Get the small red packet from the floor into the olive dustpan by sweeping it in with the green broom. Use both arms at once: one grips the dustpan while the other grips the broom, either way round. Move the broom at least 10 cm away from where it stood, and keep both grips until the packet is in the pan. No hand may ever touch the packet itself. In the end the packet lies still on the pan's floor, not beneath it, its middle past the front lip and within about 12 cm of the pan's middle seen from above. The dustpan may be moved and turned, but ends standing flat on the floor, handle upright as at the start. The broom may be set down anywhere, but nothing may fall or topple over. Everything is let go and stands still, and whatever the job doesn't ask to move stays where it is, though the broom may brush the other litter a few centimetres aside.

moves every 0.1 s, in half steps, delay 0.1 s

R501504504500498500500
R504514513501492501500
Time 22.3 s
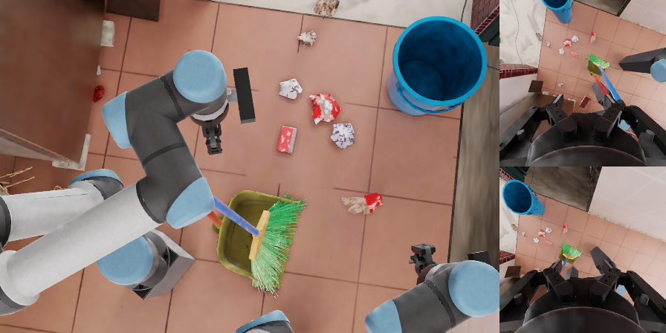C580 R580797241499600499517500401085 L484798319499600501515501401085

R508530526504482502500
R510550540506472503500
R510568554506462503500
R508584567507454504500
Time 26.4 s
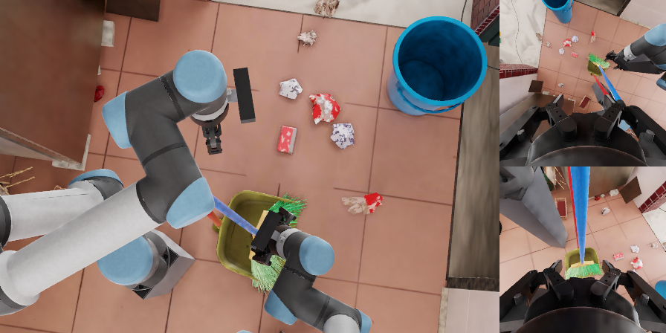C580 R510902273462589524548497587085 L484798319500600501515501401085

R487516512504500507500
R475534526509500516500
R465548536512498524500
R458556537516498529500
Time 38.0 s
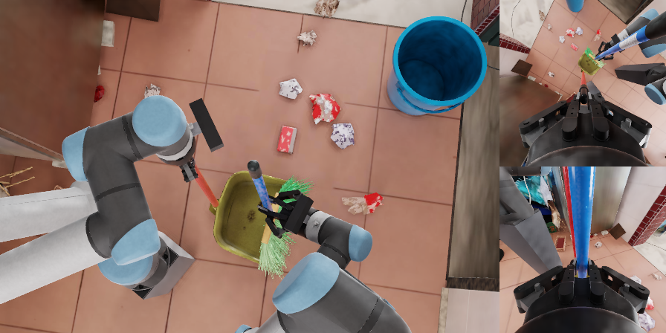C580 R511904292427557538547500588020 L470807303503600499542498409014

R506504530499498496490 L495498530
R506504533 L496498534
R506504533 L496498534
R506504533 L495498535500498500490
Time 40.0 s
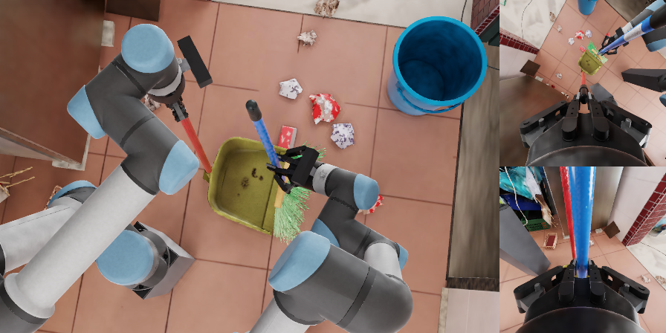C580 R517905320429561536544499590020 L464806332502600498545497411014

R505504528 L494498528
R505504528500498497490 L492498530500498500490
R505504531 L492496532
R505504531 L492496532
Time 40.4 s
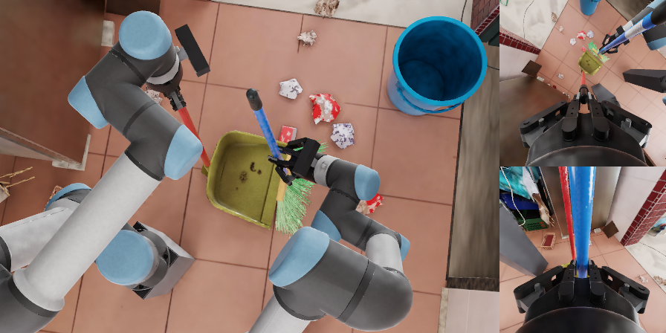C580 R518905325430562535544498590020 L463807337502600498546497411014

R506506533499498499490 L492498532
R506504533 L492498535501498499490
R505504528 L492498530
R504504527499500499490 L492498530
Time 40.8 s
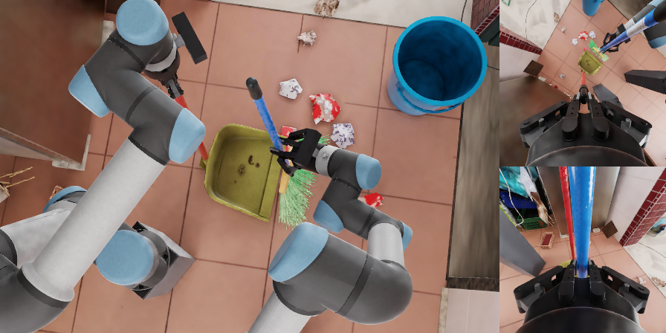C580 R519906331430562535543498590020 L462807343502600498546497411014

R505506528 L492498530
R506506533499500496490 L492498532
R506504533 L492496532
R505504534 L492498532
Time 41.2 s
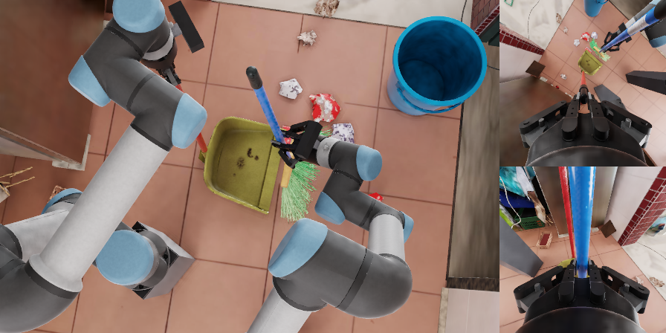C580 R520906336431563534543498590020 L461807348503600498546497411014

R505504531499498499490 L491498534500498500490
R505506528 L494498528
R504504527 L494498528
R505506528 L492498530
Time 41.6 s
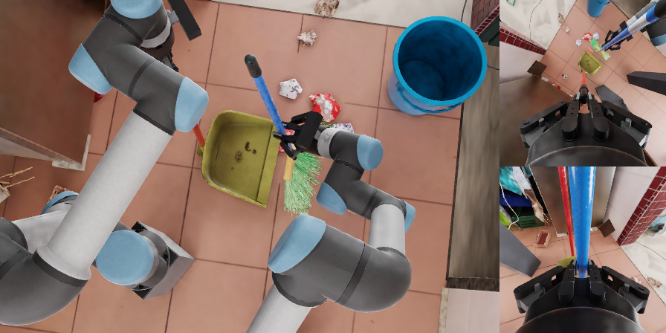C580 R521906341431564534543498590020 L459807353502600498547497412014

R505504531500498497490 L491498534
R506506533 L491498534501498499490
R505504534 L491498534
R506506533 L491498534
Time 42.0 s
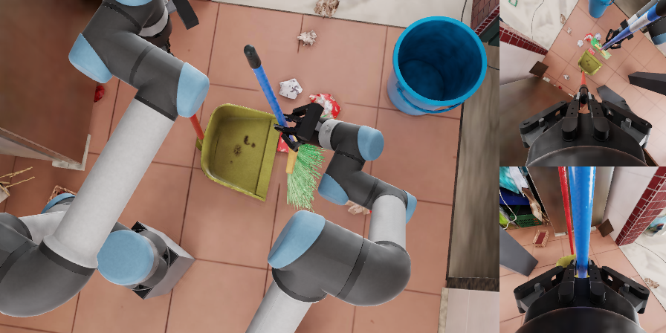C580 R522907347432565533542497591020 L458807359503600498547497412014

R505504528499498499490 L492498530
R505512526 L494502525
R504518524 L494506525
R504520521 L494506522
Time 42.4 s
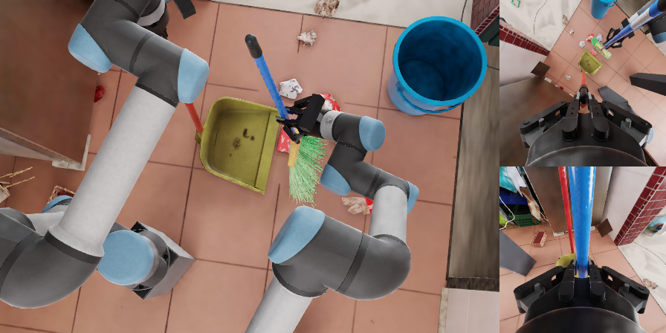C580 R523907352432565533541498591020 L457807364503600498548497412014

R502524517 L495510518500498500490
R501528513500500497490 L495514513
R500528508 L498514510
R500526506 L497520506
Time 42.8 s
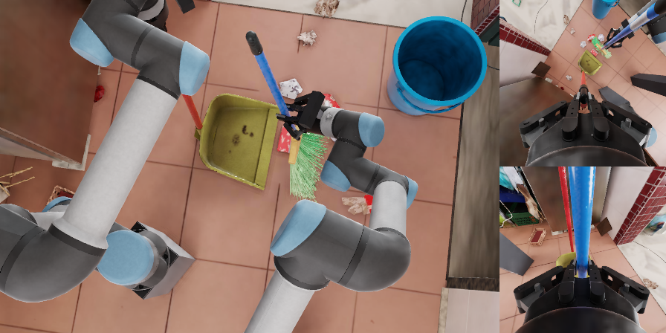C580 R524912354432566533541497591020 L456809367503600498548497412014

R500528503 L499526501
R500528503 L497524500
R500524503 L497516500
R500518503 L487510501
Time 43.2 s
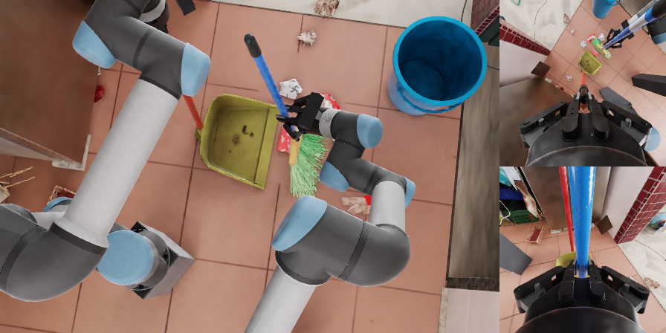C580 R524916355432566533541497591020 L456813367503600498548497413014

R499516501 L477510502
R499512501 L473508501
R500510503 L477508502
R487504504 L486506500
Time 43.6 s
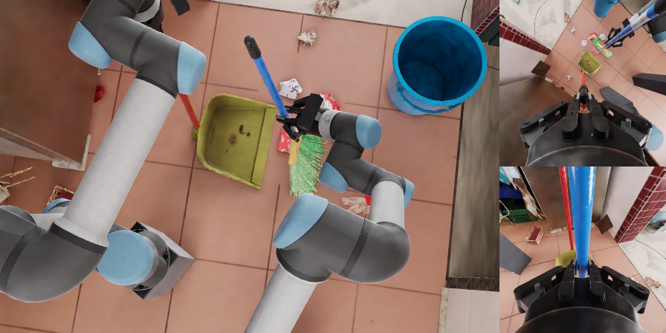C580 R524918355432566533541497591020 L453814368503600498548497413014

R476502506501500501490 L492504500
R467500506 L497502497
R467500506500500503490
R469500505
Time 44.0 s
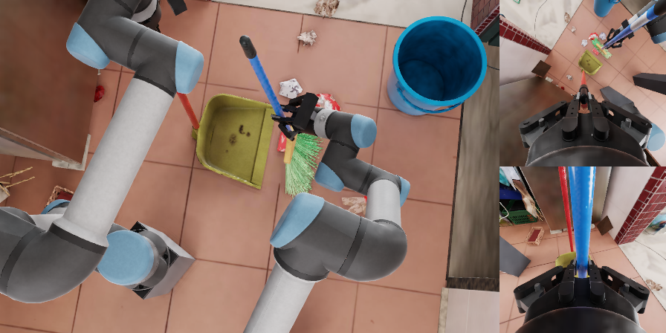C580 R520918356432565533541497591020 L452814368503600499548497413014

R467502506500498503490
R469502508500498503490
R466500508501500504490
R466500508
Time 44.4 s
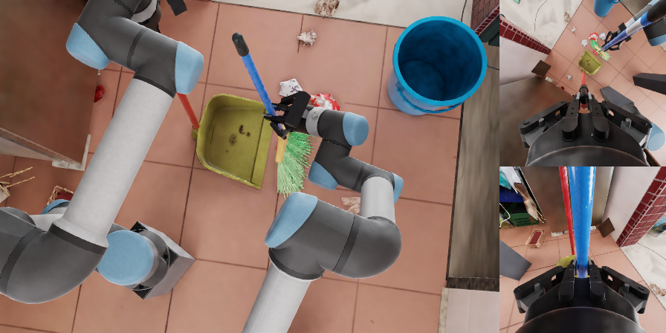C580 R514918357430564532541498591020 L452814368503600498548497413014

R467500506
R469502505500500503490
R469500505
R467500506501500504490
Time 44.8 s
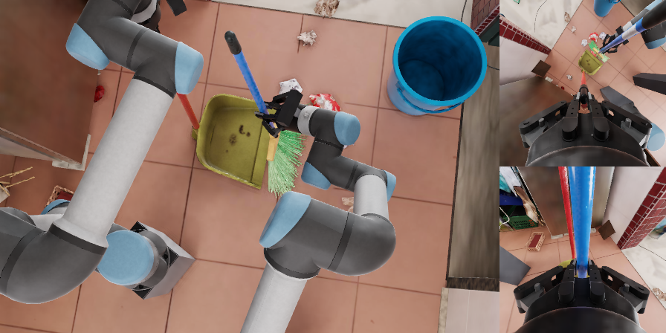C580 R509917358430563533541498591020 L452814368503600498548497413014

R466500508
R469500508
R469496508500498503490
R469494508
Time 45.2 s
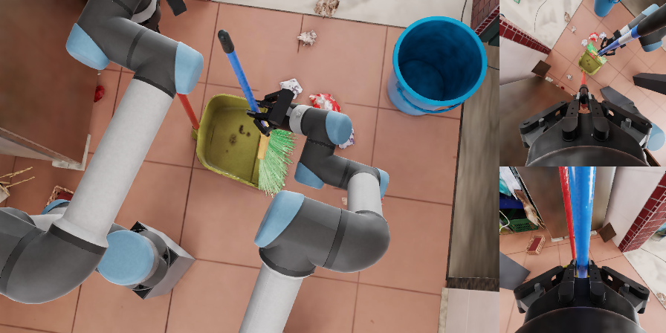C580 R503917359429561533541499591020 L452814368503600498548497413014

R469492508
R469494508500500503490
R469494508
R469494508
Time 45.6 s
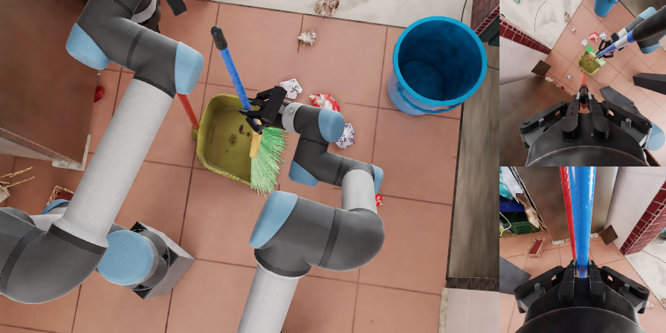C580 R497915360427560533541500591020 L452814368503600498548497413014

R469496508501500501490
R470498506
R470500506501500504490
R474500505
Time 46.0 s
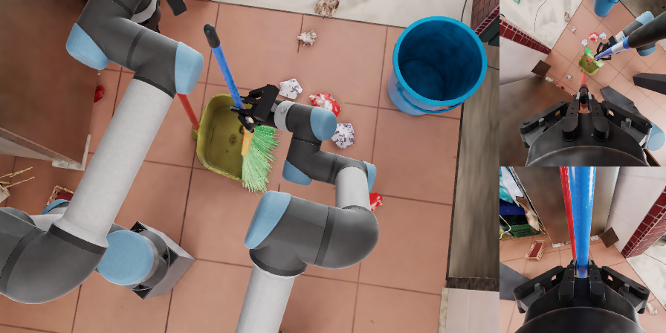C580 R492914361426559533541500591020 L452814368503600498548497413014

R479502507 L497502500
R480502505
R480502505
R482502504501500501490 L499500501
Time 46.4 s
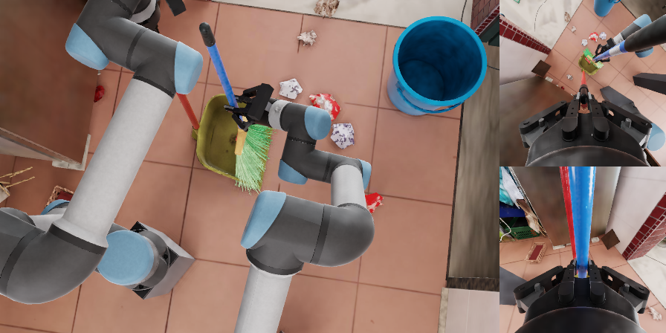C580 R488914361426558533541500591020 L452815368503600498548497413014

R484502504 L497502500
R484502504
R487502504
R489502503
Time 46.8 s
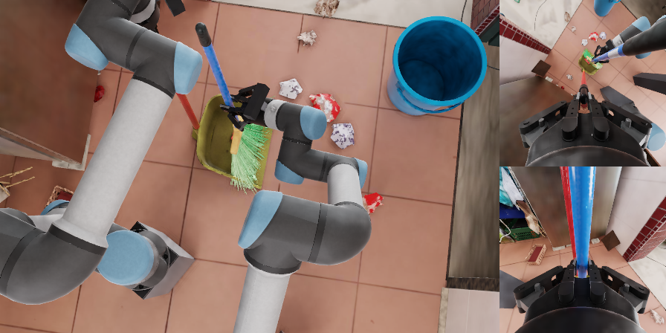C580 R485914362425557534541500591020 L451815368503600498549497413014

R490504504499500501490 L499500501
R490504504
R490504504
R490502501
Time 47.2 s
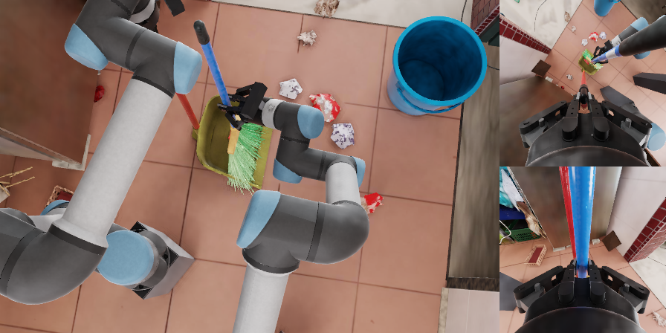C580 R484914362425557533541501591020 L451815368503600498548497413014

R491502503
R493502501 L499500501
R494502503501500501490
R493502501
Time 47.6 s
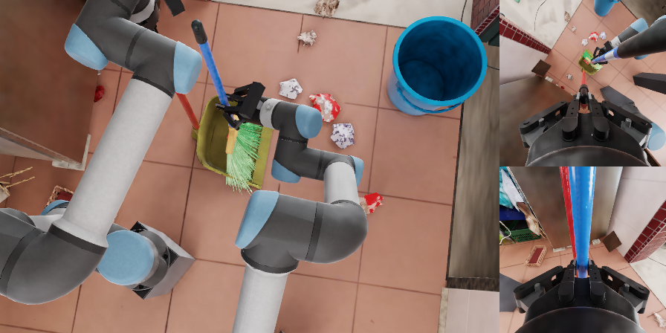C580 R483914362425557533541501591020 L451815368503600498548497413014

R493504501
R493504501
R493504501
R494502503
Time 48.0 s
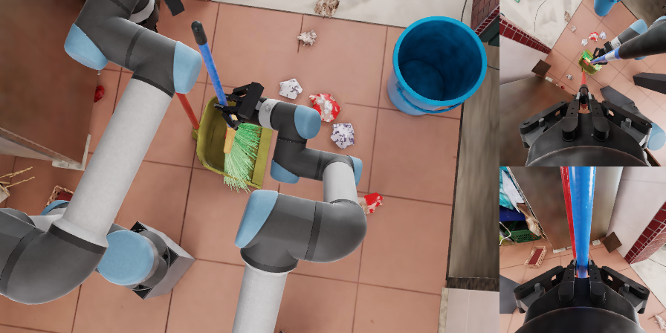C580 R481914362424556534541501591020 L451815368503600498548497413014

R494502503 L499500501
R494502503
R491504503
R494504503
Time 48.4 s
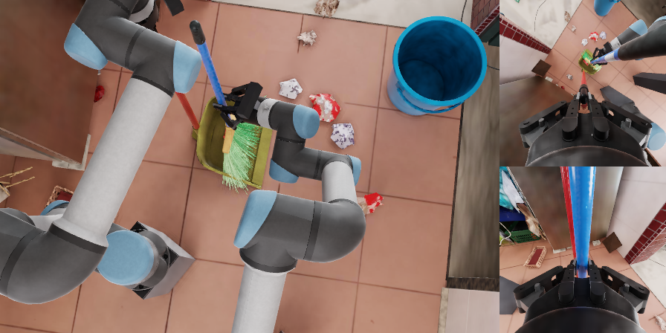C580 R481914363424556534541501591020 L451815368503600498548497413014

R496504501
hold
hold
hold
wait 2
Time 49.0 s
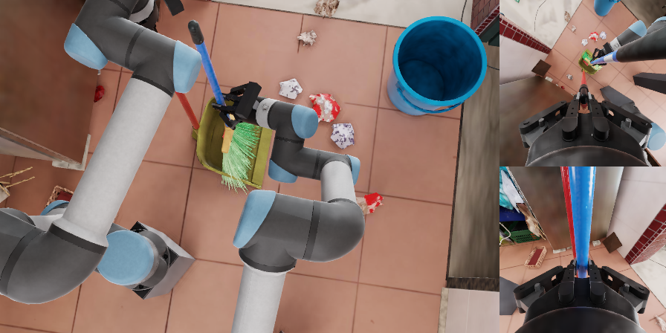C580 R480914363424556534541501591020 L451815368503600498548497413014

hold
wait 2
L500500500501500499540
L500500500501500499540
L500500500500500500540
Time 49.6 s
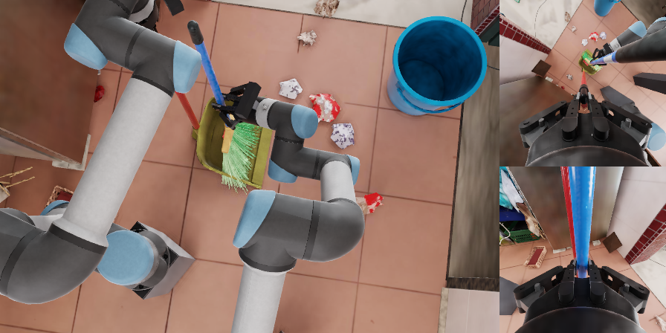C580 R480914363424556534541501591020 L451815368503600499548497413019

L500500497500500500536
L500500497500500500524
L500500497500500500511
hold
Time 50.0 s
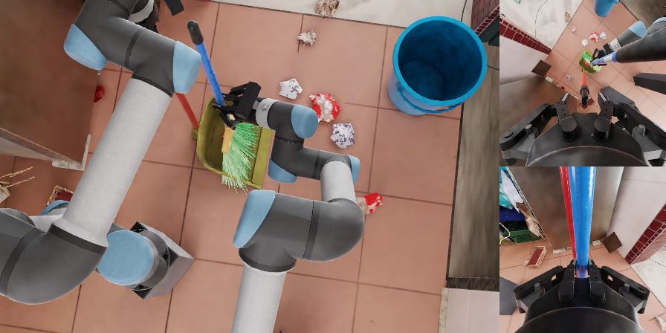C580 R480914363424556534541501591020 L451815368503600499548497413060

hold
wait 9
L469482510
L393444527
L322410534
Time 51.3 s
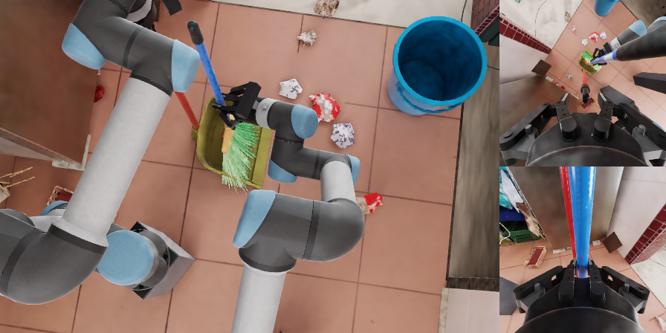C580 R480914363424556534541501591020 L447813369503600498548497413060

L330416524
L405456510
L473490504
L497504503
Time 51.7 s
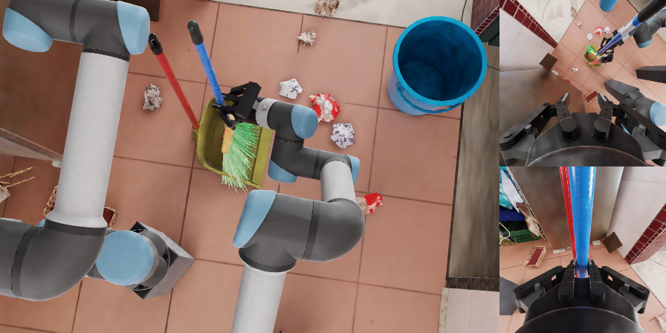C580 R480914363424556534541501591020 L423800372503600499548497413060

L499504501
L499504501
L499504501
L499502501
L499502501
L499502501
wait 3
R492508500499500493490
R473526498496500482490
R466530496495500477490
R477516497498500486490
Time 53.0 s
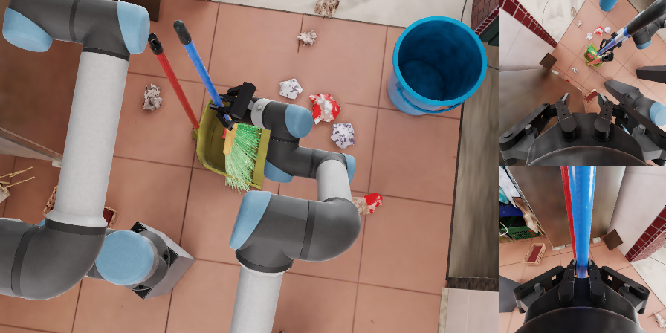C580 R477917362428561533541500591020 L423801373503600498548497413060

R493502498
hold
hold
hold
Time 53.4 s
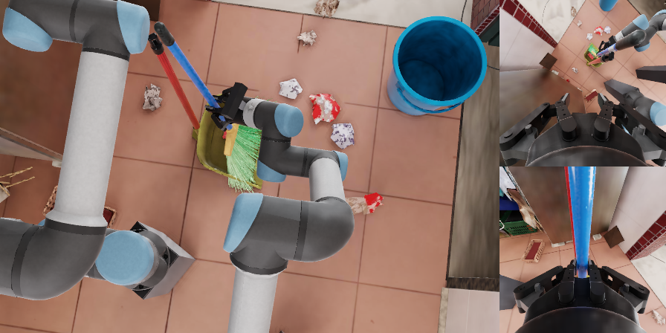C580 R475918362431564532541498591020 L423801373503600498548497413060

R503500500499500499514
R503500500499500499514
R503500500500500500514
R500498500500500500507
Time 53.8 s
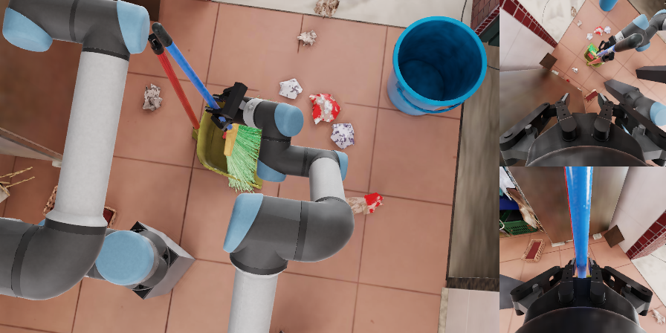C580 R475919362431565532541499591030 L423801373503600498548497413060

hold
hold
hold
hold
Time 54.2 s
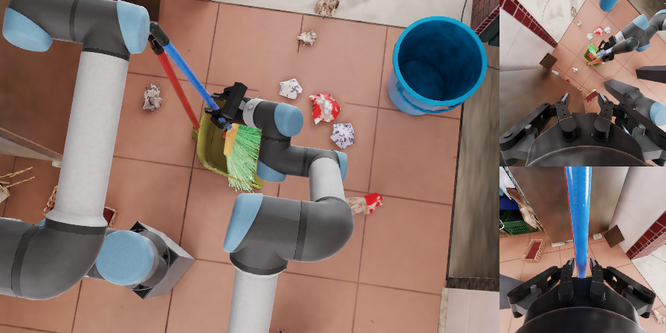C580 R475919362431565532541499591034 L423801373503600498548497413060

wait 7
R510492496500500497526
R517484492499500493526
R523478489496500490524
R524478491496500490512
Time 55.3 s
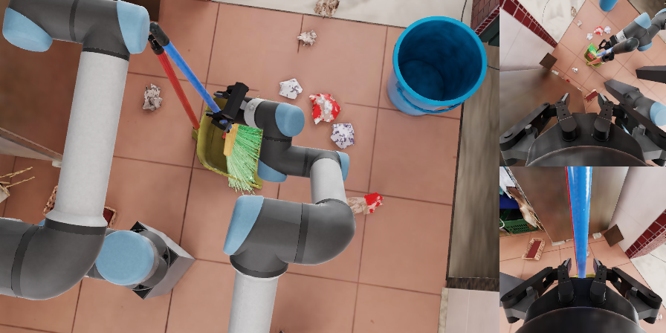C580 R477916361433568531541498591059 L423801373503600498548497413060

R524480491495500491500
R524480491495500489500
R523480489493500484500
R521480491493502484500
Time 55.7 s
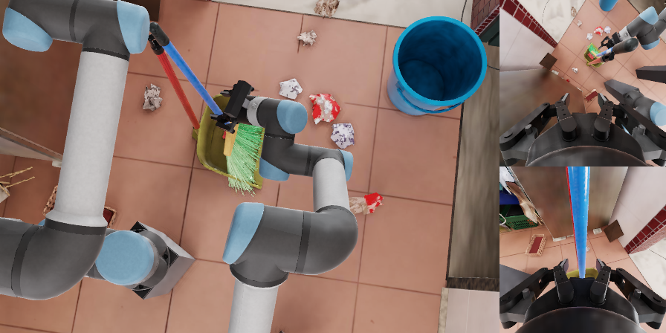C580 R481913360437572529541499591060 L423801373503600498548497413060

R520480489493500484510
R519480491493500484510
R517480489493500484509
R516480491495500486510
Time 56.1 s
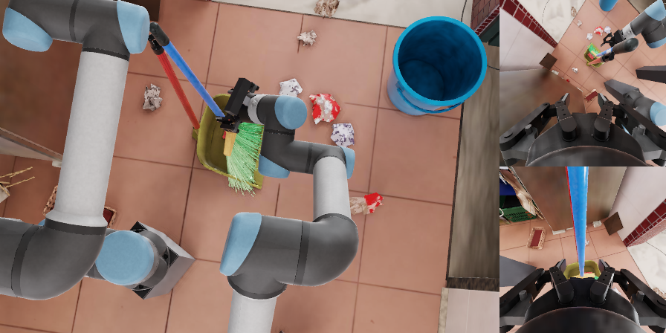C580 R485909358445579526541498591070 L423801373503600498548497413060

R517478489495500486510
R517478489493500484509
R514476489492500486506
R514476489492500486506
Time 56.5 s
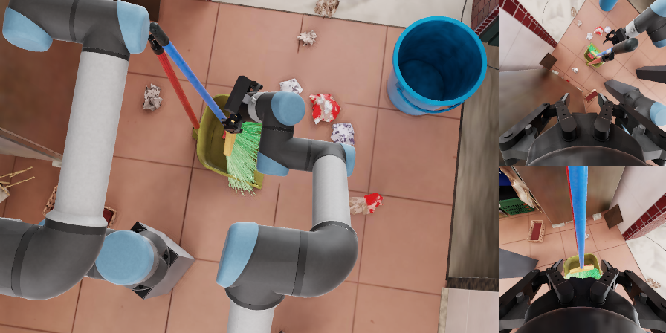C580 R489905356453585523541498591080 L423801373503600498548497413060

R516474491493500484505
R510484496497500489500
R503492500
R497498503
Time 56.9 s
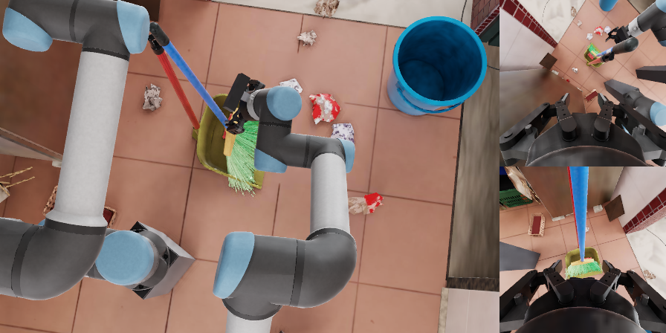C580 R492901354460589520542498591085 L423801373503600498548497413060

hold
hold
hold
hold
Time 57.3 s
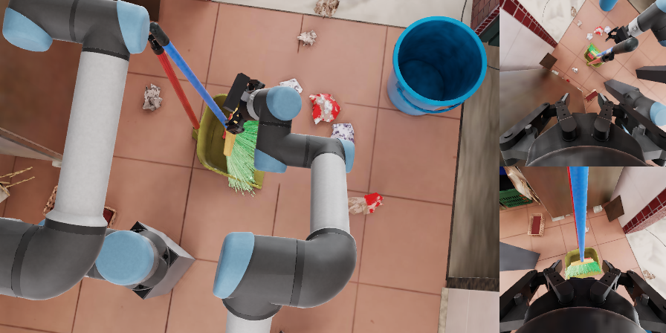C580 R492901355460589520541498591085 L423801373503600498548497413060

hold
hold
hold
hold
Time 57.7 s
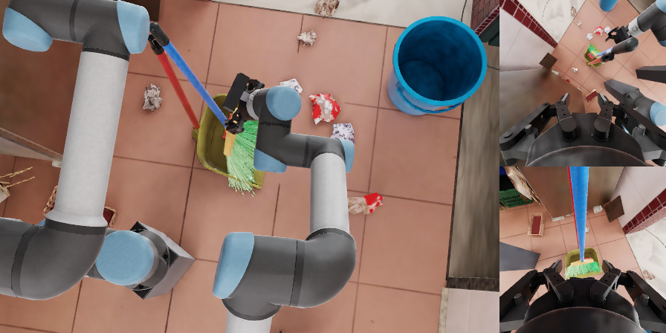C580 R492901355460589520541498591085 L423801373503600498548497413060

hold
hold
hold
hold
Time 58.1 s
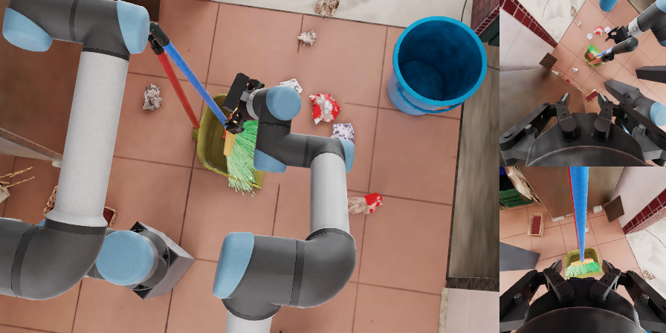C580 R492901355460589520541498591085 L423801373503600498548497413060

done
